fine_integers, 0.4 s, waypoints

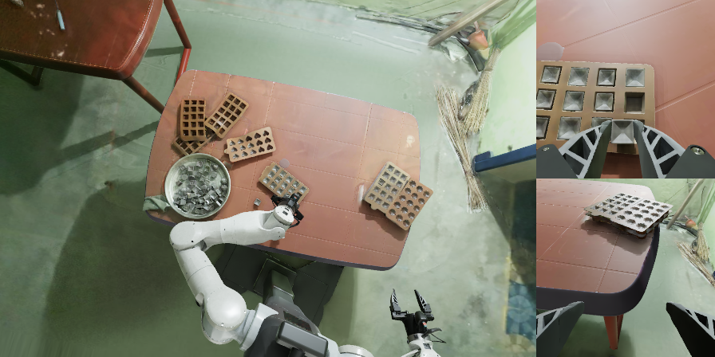R 249 -409 103, 75 29 -59, 37 -93 1, 82. L 424 132 53, 48 -11 -87, -24 -97 0, 21. Camera 294 185 1318, 14 6 -99, 39 -92 0
24914,-40861,10340,-26238,-5032,-13263,8240,42433,13202,5324,29610,-3569,7828,2055

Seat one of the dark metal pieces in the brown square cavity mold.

24914,-40861,10340,-26238,-5032,-13263,8240,42159,11786,5124,29406,-3928,7834,1006
